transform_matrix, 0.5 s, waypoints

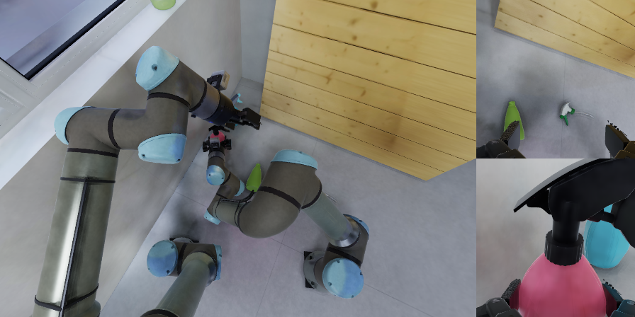R 574 208 79, 87 15 -46, 17 -98 0, 81. L 391 42 472, 22 -51 -83, -25 -85 45, 87. Camera 59 15 965, 41 7 -91, 9 -99 -4
right matrix: 0.457 0.174 0.872 0.574 0.082 -0.985 0.153 0.208 0.885 0.002 -0.465 0.079; gripper: 0.081
left matrix: 0.943 -0.253 0.216 0.391 -0.113 -0.854 -0.508 0.042 0.313 0.455 -0.834 0.472; gripper: 0.087

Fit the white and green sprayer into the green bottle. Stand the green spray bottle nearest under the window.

right matrix: 0.457 0.174 0.872 0.571 0.082 -0.985 0.154 0.208 0.886 0.002 -0.464 0.081; gripper: 0.088
left matrix: 0.943 -0.253 0.216 0.390 -0.113 -0.854 -0.508 0.042 0.313 0.455 -0.834 0.472
